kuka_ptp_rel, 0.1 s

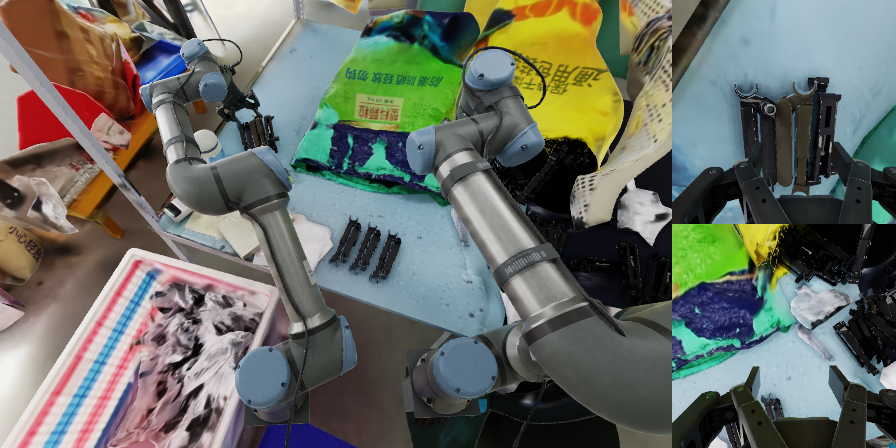R joints -76 -78 -106 -76 79 54, 478 -279 311, 21 -15 -97, -66 -75 -3, 71. L joints -68 -151 -32 -88 72 8, 877 333 92, 10 -30 -95, 21 -92 31, 70. Camera -120 48 1013, 51 -1 -86, -4 -100 -2

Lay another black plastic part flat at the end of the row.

R: GRIP(70.4)
L: PTP_REL {A1 -0.22, A2 -0.51, A3 0.66, A4 0.95, A5 1.37, A6 -0.33}
L: GRIP(60.8)
